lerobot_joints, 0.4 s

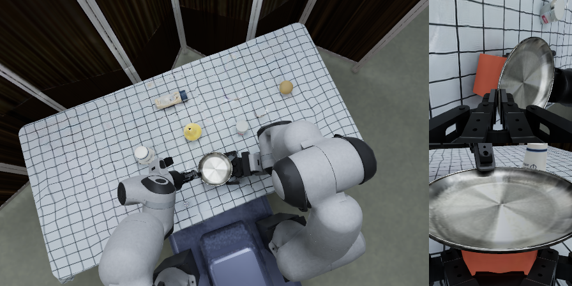R joints -1 26 -3 -153 101 111 136, 356 -78 24, 25 89 -38, 96 -26 1, 63. L joints -17 4 -4 -153 -83 140 10, 359 9 94, -1 -69 -73, -1 -73 69, 4. Camera 230 -14 1199, 20 -8 -98, -36 -93 0
{"right_j1.pos": -1.1, "right_j2.pos": 26.2, "right_j3.pos": -2.6, "right_j4.pos": -152.9, "right_j5.pos": 101.3, "right_j6.pos": 111.0, "right_j7.pos": 135.7, "right_grip.pos": 74, "left_j1.pos": -16.7, "left_j2.pos": 3.9, "left_j3.pos": -4.0, "left_j4.pos": -152.7, "left_j5.pos": -83.3, "left_j6.pos": 139.6, "left_j7.pos": 9.6, "left_grip.pos": 5}

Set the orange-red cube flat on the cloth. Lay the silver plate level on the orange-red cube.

{"right_j1.pos": -1.1, "right_j2.pos": 26.2, "right_j3.pos": -2.6, "right_j4.pos": -152.9, "right_j5.pos": 101.3, "right_j6.pos": 111.0, "right_j7.pos": 135.7, "right_grip.pos": 53, "left_j1.pos": -16.5, "left_j2.pos": 4.1, "left_j3.pos": -3.9, "left_j4.pos": -152.8, "left_j5.pos": -83.8, "left_j6.pos": 140.2, "left_j7.pos": 10.1, "left_grip.pos": 0}
